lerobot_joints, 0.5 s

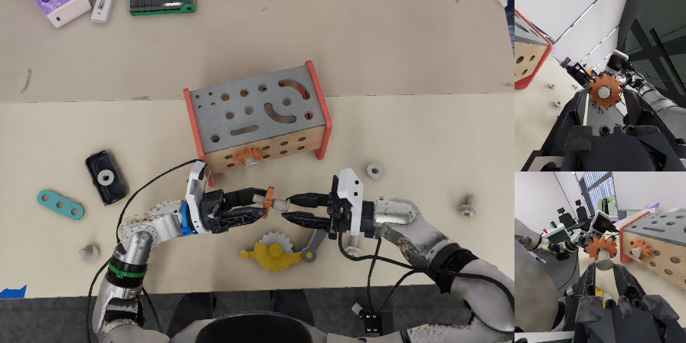R joints 63 -121 -37 -24 100 -21 46, 220 -68 184, 17 96 -20, 91 -24 -34, 24. L joints -21 26 -8 -16 -84 51 -34, 229 -22 186, 13 -96 27, -66 12 75, 51. Camera 103 -6 847, 26 -1 -97, -2 -100 1
{"right_j1.pos": 63.3, "right_j2.pos": -121.3, "right_j3.pos": -37.3, "right_j4.pos": -23.8, "right_j5.pos": 99.6, "right_j6.pos": -21.3, "right_j7.pos": 46.0, "right_grip.pos": 30, "left_j1.pos": -20.8, "left_j2.pos": 26.4, "left_j3.pos": -8.1, "left_j4.pos": -16.3, "left_j5.pos": -84.0, "left_j6.pos": 51.2, "left_j7.pos": -34.1, "left_grip.pos": 63}

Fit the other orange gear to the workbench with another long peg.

{"right_j1.pos": 70.0, "right_j2.pos": -122.4, "right_j3.pos": -46.2, "right_j4.pos": -24.4, "right_j5.pos": 99.6, "right_j6.pos": -19.4, "right_j7.pos": 42.7, "right_grip.pos": 0, "left_j1.pos": -20.8, "left_j2.pos": 26.6, "left_j3.pos": -8.2, "left_j4.pos": -16.3, "left_j5.pos": -84.0, "left_j6.pos": 51.2, "left_j7.pos": -34.2, "left_grip.pos": 13}
